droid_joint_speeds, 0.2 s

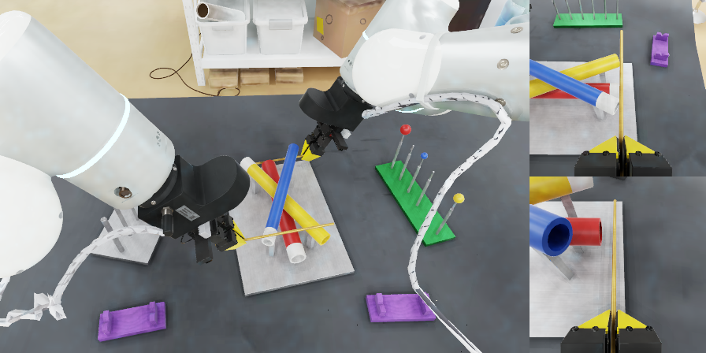R joints 16 -61 -4 76 -13 36 -75, 729 -75 33, -10 48 -87, 98 20 -1, 3. L joints 4 -31 -6 119 39 57 45, 470 65 123, 8 -48 -87, -98 -18 1, 4. Camera 183 23 592, 66 -1 -75, -2 -100 -1

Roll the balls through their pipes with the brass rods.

[0.00, 0.00, 0.00, 0.00, 0.00, 0.00, 0.00, 1.00, 0.05, -0.12, -0.03, -0.31, -0.09, -0.14, 0.17, 1.00]
